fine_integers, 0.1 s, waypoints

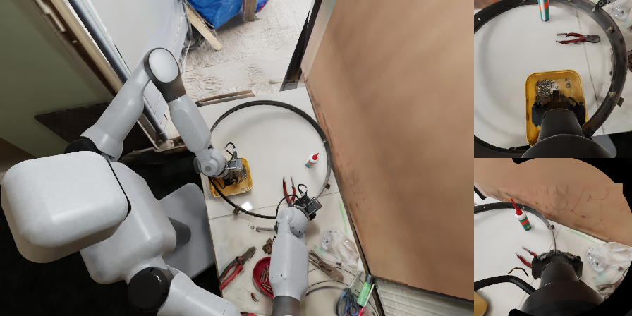R 581 -258 68, 54 5 -84, 9 -100 -1, 6. L 377 10 30, 24 -13 -96, -46 -89 1, 21. Camera 236 -246 1249, 16 26 -95, 84 -54 -1
58060,-25820,6757,-29847,-1260,-8705,644,37662,981,2995,29598,-7176,4040,2147

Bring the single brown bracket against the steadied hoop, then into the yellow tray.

58078,-25863,6760,-29787,-1169,-8739,0,37373,1124,2976,29612,-7194,3958,0
